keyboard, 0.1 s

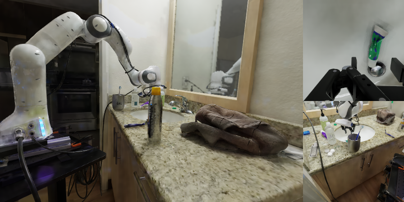R 48 248 1038, 10 99 -9, 51 2 86, 59. Camera 219, 1 14 99, 100 -4 0

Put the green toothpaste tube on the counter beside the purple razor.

> d1 f4
